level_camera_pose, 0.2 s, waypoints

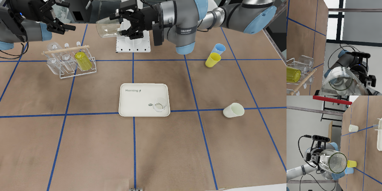R -250 298 447, 98 20 1, -20 98 -5, 83. L -93 309 426, -97 21 -7, -20 -97 -12, 72. Camera 704, 4 91 41, 100 -5 0
R437575362598520501480598495083 L477577357403521493480403488072

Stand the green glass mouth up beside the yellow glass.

R433578364595531499470595493082 L481582355406532491470406484031
